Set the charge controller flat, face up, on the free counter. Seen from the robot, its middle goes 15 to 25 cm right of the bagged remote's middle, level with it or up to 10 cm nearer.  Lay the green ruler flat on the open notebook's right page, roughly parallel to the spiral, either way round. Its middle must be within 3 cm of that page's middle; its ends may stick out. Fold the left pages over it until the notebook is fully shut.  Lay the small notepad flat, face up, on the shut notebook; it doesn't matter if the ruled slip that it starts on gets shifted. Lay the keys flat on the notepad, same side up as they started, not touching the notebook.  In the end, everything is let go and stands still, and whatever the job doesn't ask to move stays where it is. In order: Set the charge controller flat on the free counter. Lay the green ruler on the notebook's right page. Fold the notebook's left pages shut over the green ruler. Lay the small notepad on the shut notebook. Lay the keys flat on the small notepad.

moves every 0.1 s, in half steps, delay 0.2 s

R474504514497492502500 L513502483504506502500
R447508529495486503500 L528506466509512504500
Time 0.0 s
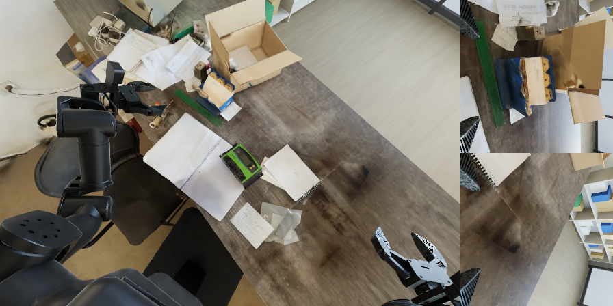C571 R626653244515557580598498483095e544644166 L438658361565559548560500420096e397645253

R435510536492482503500 L533512455509514504500
R456508523494488502500e508494479 L522510467506510501500
R456508523494488502500e513492475 L523508469507510503492
R447512524492486503500 L529508463509512504492e479502463
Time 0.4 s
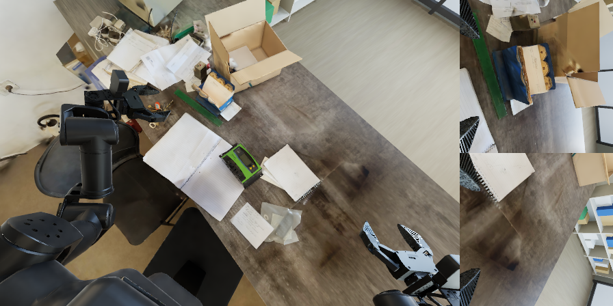C571 R617655250507560580600500492095e544644165 L443659355567558547553506416096e397647247

R433512536492482503500 L533512455509514504493e475500457
R456506523494488502500 L517512468505510504500
R457506522495488503500 L522508467507510503495
R447506529495486503500e517490494 L530506462509512504500
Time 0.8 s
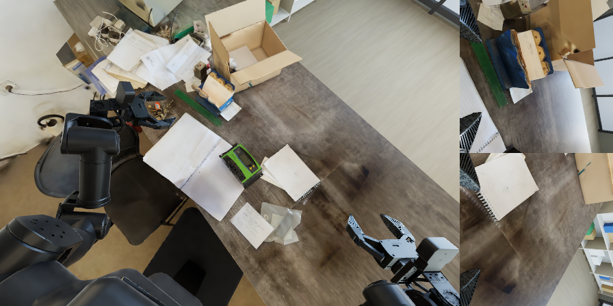C571 R606657255498564577600501501095e546643163 L448660349570556545546512412088e394647240

R434508537492482503500e521490496 L535512454509514504500e475496464
R458506520493488500500 L521510470507508503500e471492476
R458504524496488500500 L519512467506510506495
R446506530495484503500 L529508460508514505495
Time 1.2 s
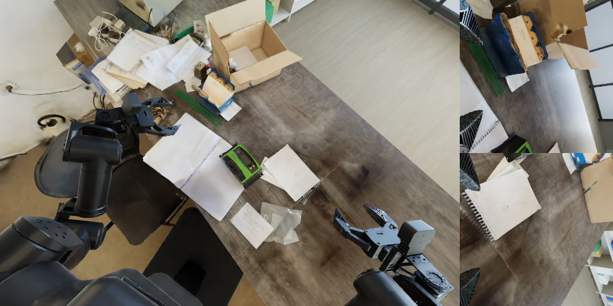C571 R595658261489567573599504511095e548642163 L453661342572555543539519410084e392647234

R434508537493482504500 L532510454509514504500
R458504524494488502500 L520508468507508503500e475490480
R458504524494488502500 L522510467505510504495e469486484
R450508529494486502500 L527510461508514505500
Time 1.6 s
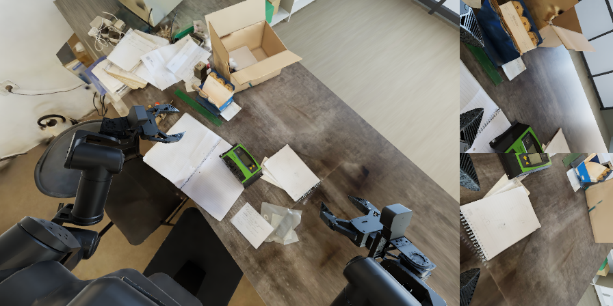C571 R585660266481570569598507521095e550641165 L459662335574554541532526409079e388646229

R435510536493482504500e522488519 L535510454509516504500
R458506524495488503500e521488510 L522508467507510503500
R463504524496488500500 L522508467507508503500e475486487
R448508531494486502500 L527508461509512504500e470484486
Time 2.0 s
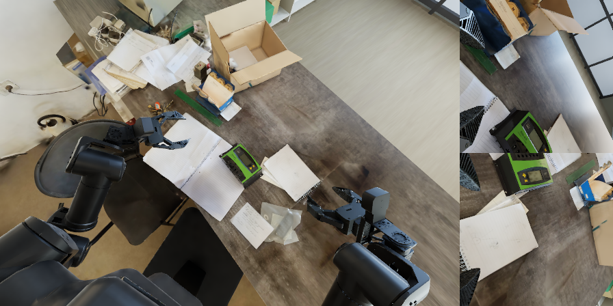C571 R574661272472572564595510530095e553640169 L464663328576554537523532408075e384644226

R434510535492482503500 L533512451508516505500
R457504525495488503500 L522510467505510504500
R458504527495488503500 L523508469507510503492
R447508532495486503500 L529506463509512504492
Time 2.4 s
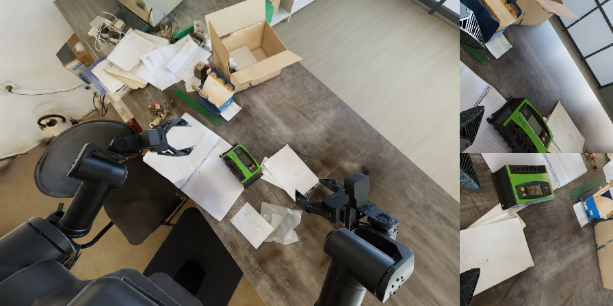C571 R564663278465574557591513539095e555638174 L469664321577553535515538409075e380642223

R433508536493482504500 L534510452509514504493
R454504525495488503500e511488529 L523506466507510503500e482488497
R456502528496488500495 L522508467507510503495e481488500
R450506529494486502500 L527508461509514504500
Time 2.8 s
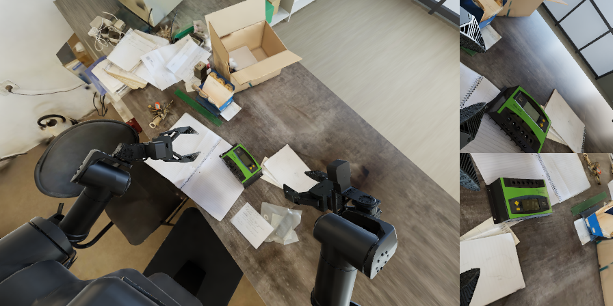C571 R553665283458575551587517547095e556637181 L474665314578553532507544410068e378640221

R435508536493482504500 L534510452509516504500
R457504525495488503500 L521506470507510503500
R455502526497488502500 L522510472505510504500
R445506533495486503500 L528512470509512504500
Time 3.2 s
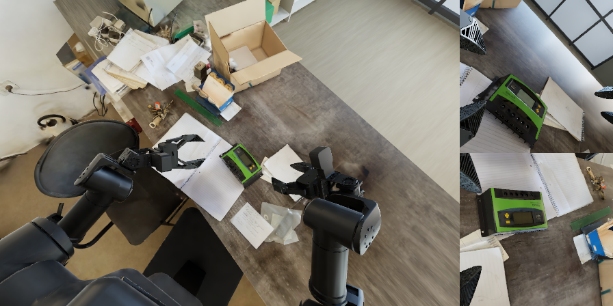C571 R543667289452577543582521554091e556634189 L480667308580553529498550413064e375638220

R431506537493482504500 L536512463509516504500
R455502526495488503500e503480538 L522512474504510502500
R455504526495486503500e503476538 L521514482506510501494
R453512530493484500500 L529522482509512504494
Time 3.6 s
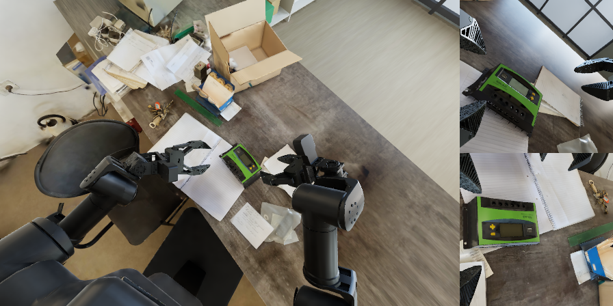C571 R533668294446577535575525561090e554632197 L485669302581554525490554417064e374638221

R442510532494482502500 L530524481509512504495
R454504525495488503500 L524516485507510503500
R473516517497490502500 L519518493507508503500
R480526510497488502500e503484519 L518520498506508501500
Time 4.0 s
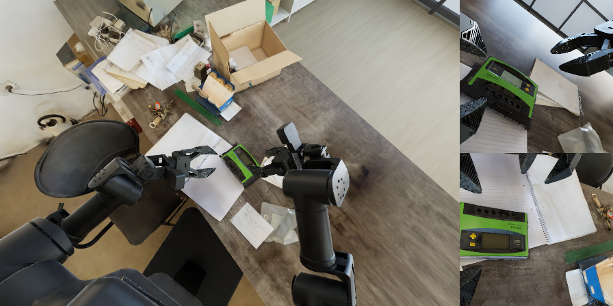C571 R523670300442577526569529567090e553628206 L490673299581554522483559421058e374638224

R486530504495490503500e506482517 L516520499504508502500
R499522506496492500500 L513516501504506502500
R499518506 L512510500503504501500
R490514504498496501500 L509510499503504501500
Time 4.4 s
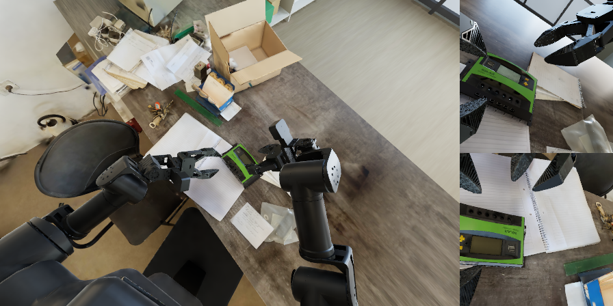C571 R519675301439577520563532571090e553626209 L493676298581554520478561424058e375639227

R489512502498494501500 L509508499
R492512503e506486510 L507508500503504501500
R493510504498496501500e506484510 L507508500
R504510502 L506508501503502501500
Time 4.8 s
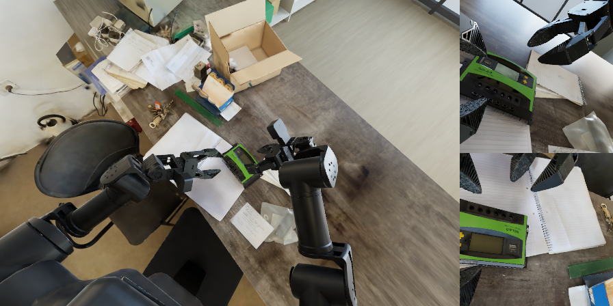C571 R518678302438577516560534572090e552624212 L495678298582554519475563426058e376639229

R499508503497498499500 L506506498
R494504502 L504502500
R496500500
hold
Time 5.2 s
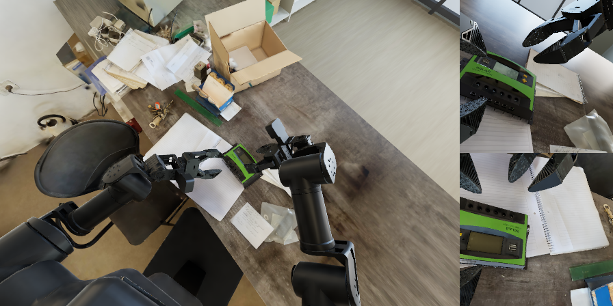C571 R518680303438577514559534573090e552623213 L496679298582554519474564427058e377640230

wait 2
R494524499501498502500 L512526504
R490550499 L524548508499502503500
R491564494 L531552508
R491560494 L535544511
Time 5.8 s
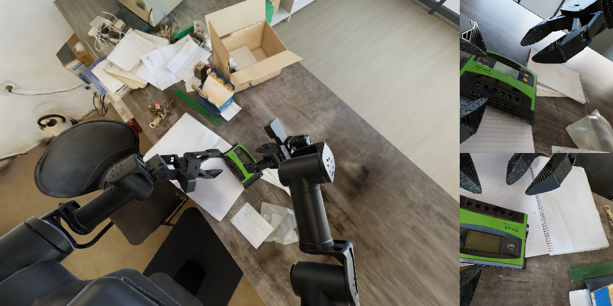C571 R517683303438577515559534574090e551623213 L497683299582555519474564427058e378641231

R494546494 L528532506
R494532494e502496503 L519522504
R491516494e509494499 L517508508
R496506490 L515502509
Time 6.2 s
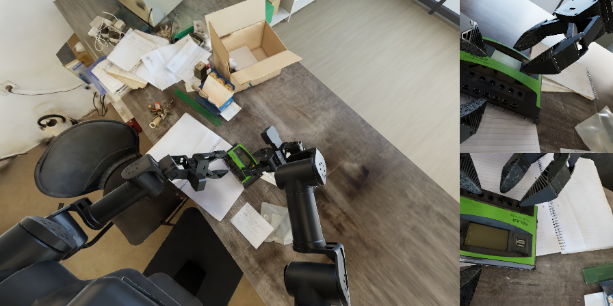C571 R515693302437576514558535574090e549625213 L503691300581555518473563427058e383643234

R492500491500498500500 L510496508
R486502490499496503500 L507494507501498497500
R482500490498496504500 L505490508
R476498489496496505500 L505486508502498496500
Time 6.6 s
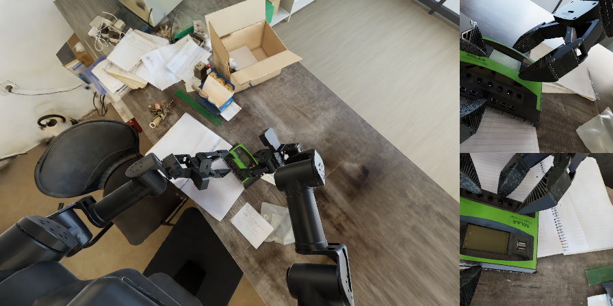C571 R515694302438577515559534574091e550625212 L505692301581556517472563427058e385644236

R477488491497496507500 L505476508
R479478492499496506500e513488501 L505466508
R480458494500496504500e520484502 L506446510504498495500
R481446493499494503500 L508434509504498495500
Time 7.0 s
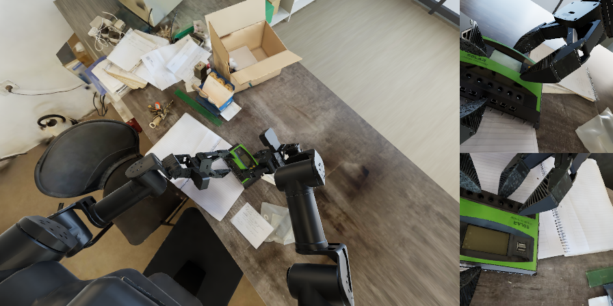C571 R515694301437577514559535573092e551625212 L505691301581556517473563427059e385644236

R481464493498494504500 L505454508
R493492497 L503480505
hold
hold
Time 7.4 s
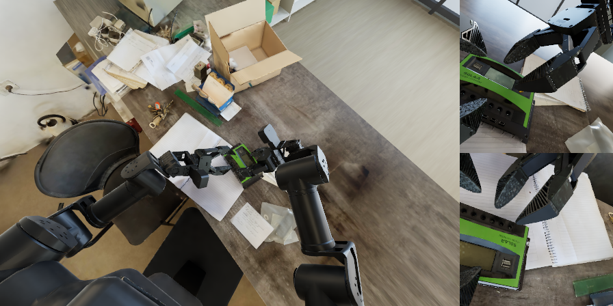C571 R512686300435575512556536575091e554622212 L506682302582554519474565428058e385644236

hold
R524506508501514497500 L493510493498510501500
R547510518501524497500 L486520485498520504500
R535506511502516499500 L483520496500514504500
R510522501 L496524505
R495536496 L502534503
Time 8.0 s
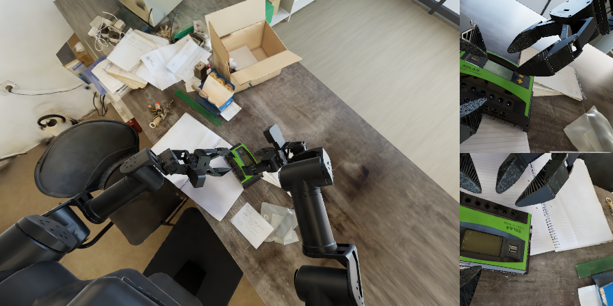C571 R518687303438576518563535570091e554623211 L505684300583555512468563430058e384643238

R494536494 L503534501
R492526495 L506524501
R493520497 L506518501
R490512495e506498498 L509510504
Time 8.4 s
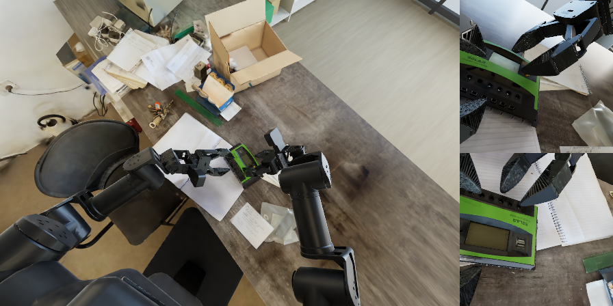C571 R518693302438576519564534569091e553625210 L505690301583555511467564430058e384643240

R487506491e510496496 L512504507
R496500493 L510500505
R488498493 L507498503
R481498493498498504500 L507494503
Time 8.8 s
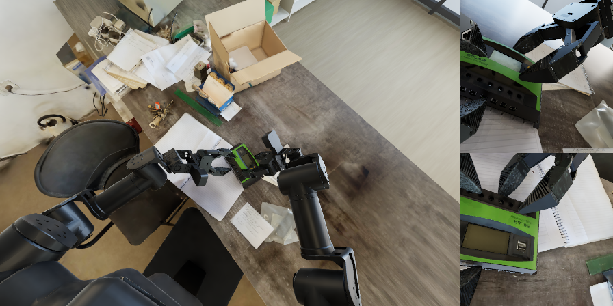C571 R517695301439577520565534568091e554625209 L506692302583555511467563430058e386644241

R480498491499496506500 L505494504
R476498492497496507500 L505492504502498496500
R472498489497494507500 L506490506
R472498489497494507500 L508490505
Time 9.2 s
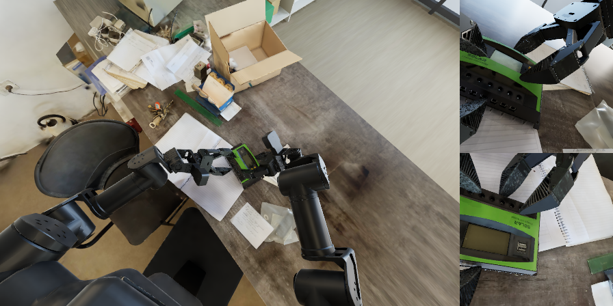C571 R517695301439577520565534568091e554625209 L507692302582556510466563430058e386644241

R473498491499496506500 L506490506
R473498491499496506500 L506490506
R473498491499496506500 L506490506
R473498491499496506500 L506490506
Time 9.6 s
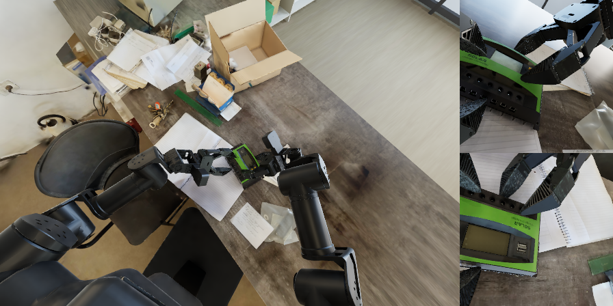C571 R517695301439577519565534568092e554625209 L507692302583555511467563430059e386644241

R473498491499496506500 L505490504
R473498491499496506500 L505490504
R474498493499496506500 L506490506
R474498493499496506500e502496503 L506490506
R474498493499496506500 L506490506
R475498490499494506500 L505490504
R475496490499496506506 L505490504
R476496492497496507500 L506490506
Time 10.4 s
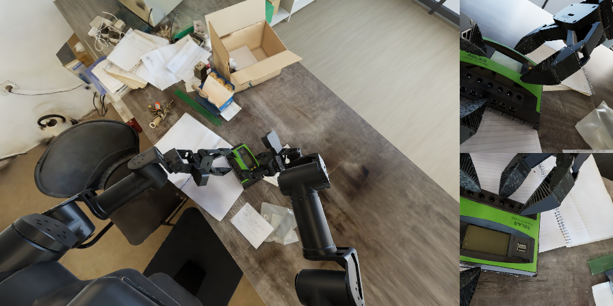C571 R517695301439577519565534568093e555624209 L507692302583555511467563430059e386644241

R474498493497496507500 L506490506
R474498493499496506500 L506490506
R474498493499496506500 L506490506
R474498493499496506500 L505490504
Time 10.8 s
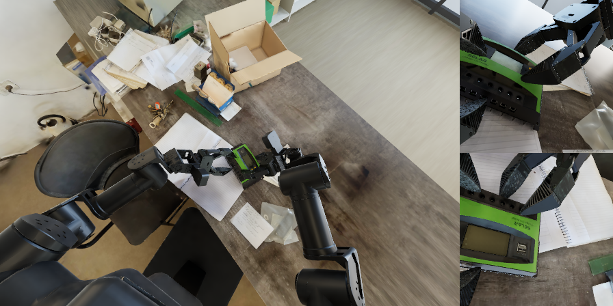C571 R517695301439577519565535568093e555624209 L507692302583555511467563430059e386644241

R474496493499496506500 L506488506
R474494493499496506500 L508486505
R472488494499496506500 L508480505
R472482494500494504500 L509474506
R473472496502494506500 L509464506503500493500
R475468494500496507500 L509460506503500493500
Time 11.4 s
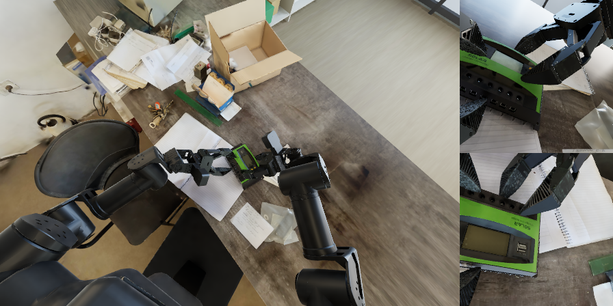C571 R517694301439577519565535568093e555624209 L506691302582556511466563430059e386644241

R474462493500496507500 L508452505
R472456494499496506500 L506448506
R473468496499494506500e509488504 L507460507
R473484496500494507500e505492504 L507476507
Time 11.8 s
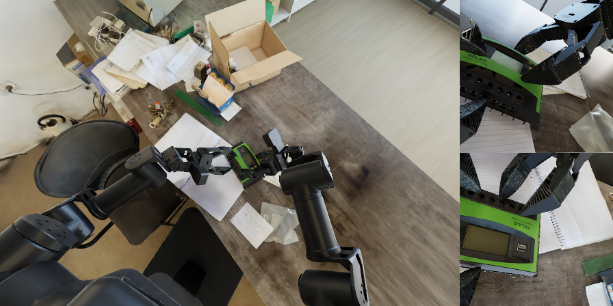C571 R517689301439577519565534568093e556623209 L507686302583555510467563430059e386644241

R476494492499494506500 L508484505
R476496492499496506500 L508484505
R476496492499496506500 L508484505
R476496492499496506500 L508484505
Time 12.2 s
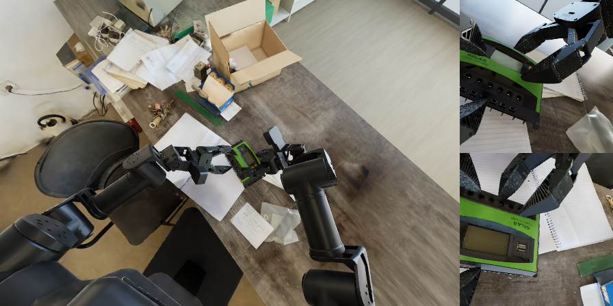C571 R517687301439577519564534568093e558621209 L507684302583555511467563430059e386644241

R476496492499496506500 L508484505
R476496492499496506500 L508484505
R476496492499496506500 L508484505
R476496492499496506500 L508484505
R476496492499496506500 L508484505
R476496492499496506500 L508486505
R476496492499496506500 L508486505
R488482474499502506500 L521472489502504496500
R501470457499506506500 L534458471502510496500
R512466445500510507500 L546452461502514496500
R515470441500512507500 L549454457502516496500
R517480434499512506500 L550464452503516493500
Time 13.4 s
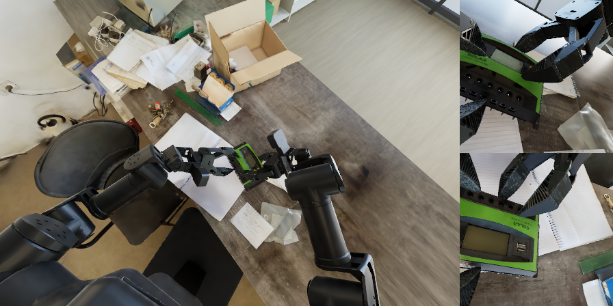C571 R519684298440577521567534566093e561622206 L509682299583556508464563431059e386644241

R518488432499512506500 L549472447503516493500
R507496444499508506500 L541478457502514496500
R507498444499508506500 L541482457502514496500
R511498436499510506500 L546484449501514494500
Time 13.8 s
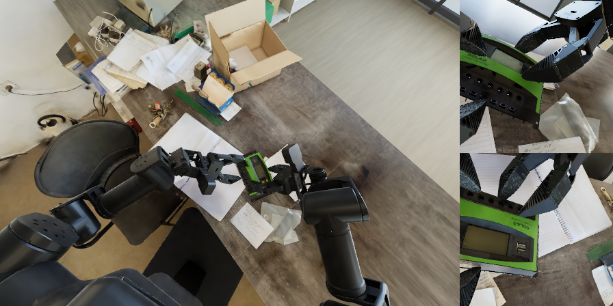C571 R527680286442577529575535557093e566625190 L517678288583555498456563436059e390645243

R508500438499508506500 L543486452500514496500
R508500438499508506500 L542486450500514496500
R512498433499512506500 L547486447502514496500
R510500437497510507500 L543488449502514496500
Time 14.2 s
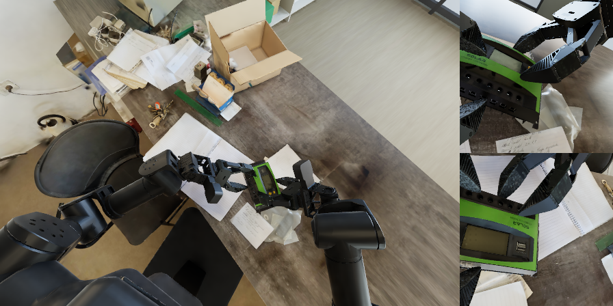C571 R534679275446577534579534550093e568627177 L524677278583555489450563440059e395647244

R508502438500508507500 L543486449501514494500
R513500435500510507500 L546486445501514494500
R508500438499508506500 L542486450500512496500
R509500440499508506500 L543486449500512496500
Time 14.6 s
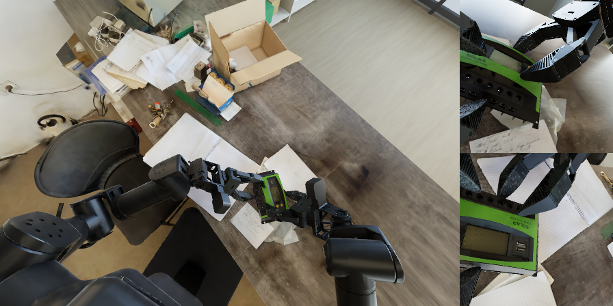C571 R540679264449576540584535542093e567628164 L532677268581555482445563446059e400648245

R513500435499508506500 L546488442501512497500
R507502441499506506500 L542488447501512497500
R507500441499506506500 L539486446500510496500e526500514
R510498434500506504500 L542488443501510494500e527500516
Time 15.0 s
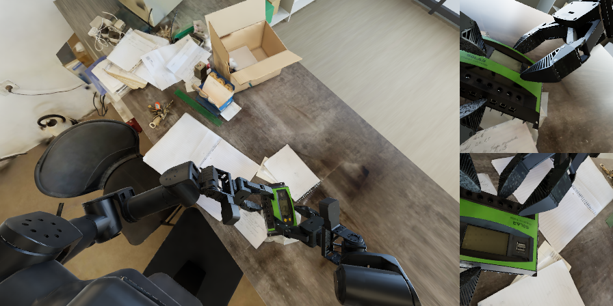C571 R546679254452576543587535535093e566627151 L538677259580555476441563450059e406649244

R506500439499506506500 L539488446501510494500
R508502438499504506500 L539488446501508497500
R511498436502504506500e486466433 L543488442501508497500
R507500441499504506500e485470443 L539486442498508497500e528498511
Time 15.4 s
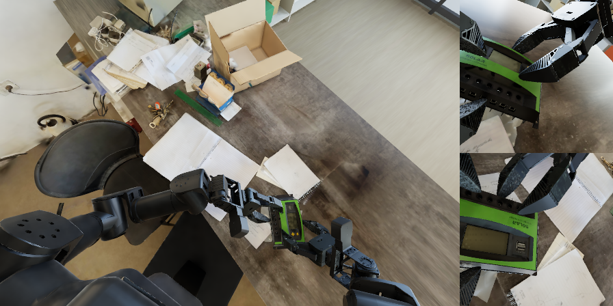C571 R553680242455576547589535529092e563623138 L545677247578555469437564455059e411650246

R508504438498504504500 L537488443498506497500e526498514
R510500437500502504500 L541488441501506494500
R507502441499502506500 L537488443501506494500
R509502440499502506500 L537486443500504496500
